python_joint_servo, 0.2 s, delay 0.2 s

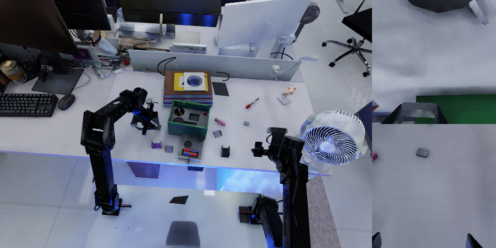R joints -14 42 38 -38 -10 -8, 252 -330 159, 71 0 -71, -1 -100 0, 71. L joints -9 114 84 -52 25 -93, 379 161 48, 1 -45 -89, 99 -11 7, 27. Camera -137 9 932, 52 1 -85, 5 -100 2
right.servo_j([-0.242, 0.738, 0.657, -0.665, -0.179, -0.144])
right.gripper.move(0.071)
left.servo_j([-0.150, 1.991, 1.466, -0.905, 0.444, -1.624])
left.gripper.move(0.027)

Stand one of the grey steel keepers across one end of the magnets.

left.servo_j([-0.150, 1.876, 1.343, -0.882, 0.510, -1.294])
left.gripper.move(0.017)
